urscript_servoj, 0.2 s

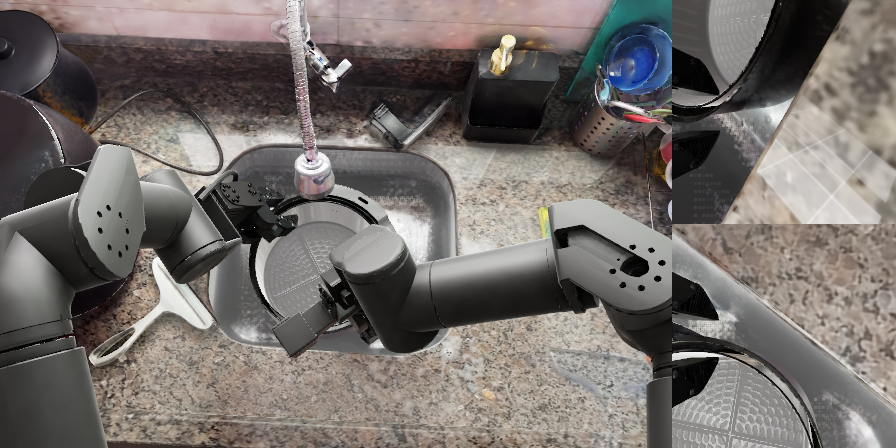R joints 93 -171 -62 -100 -25 49 50, 343 29 -59, -7 -5 -100, 79 61 -9, 35. L joints 72 163 13 -90 -69 8 1, 518 161 -62, 35 -32 -88, 78 62 9, 34. Camera 153 54 999, 31 2 -95, 5 -100 0
servoj([1.6212, -2.9845, -1.0844, -1.7431, -0.4309, 0.8600, 0.8680]) # right
rq_move(173) # right
servoj([1.2543, 2.8471, 0.2319, -1.5654, -1.2041, 0.1426, 0.0151]) # left
rq_move(174) # left

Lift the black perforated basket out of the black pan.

servoj([1.6222, -2.9813, -1.0859, -1.7494, -0.4298, 0.8634, 0.8627]) # right
rq_move(249) # right
servoj([1.2558, 2.8500, 0.2344, -1.5616, -1.2017, 0.1406, 0.0174]) # left
rq_move(250) # left
